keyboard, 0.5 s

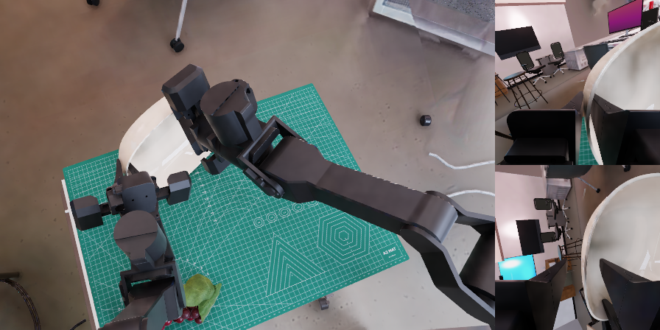R -115 574 351, -67 40 63, 27 92 -30, 39. L -213 633 277, -41 11 90, 89 25 38, 4. Camera 813, 0 92 40, 100 0 0

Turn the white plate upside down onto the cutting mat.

R> a6 f3 w6 l1 x17 L> x4
